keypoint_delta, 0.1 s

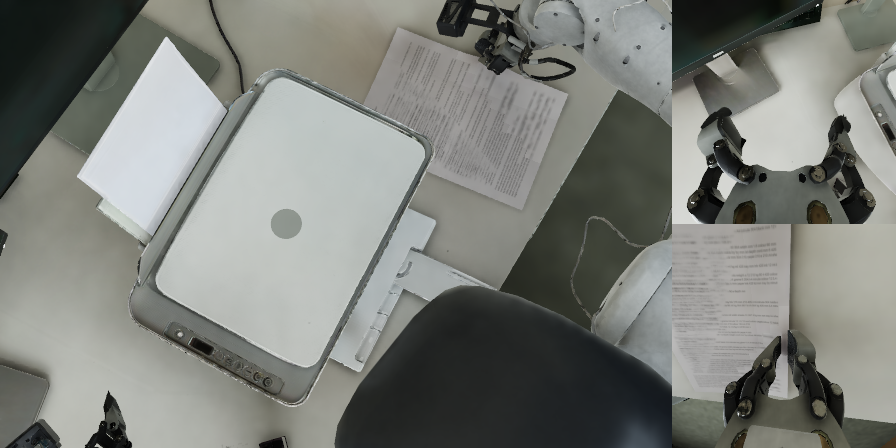R 240 1224 602, -32 94 12, 39 1 92, 8. L -334 1069 18, -54 59 60, 74 -2 67, 120. Camera 1257, 0 97 26, 100 0 0

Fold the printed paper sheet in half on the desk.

R504484511505501510499500495
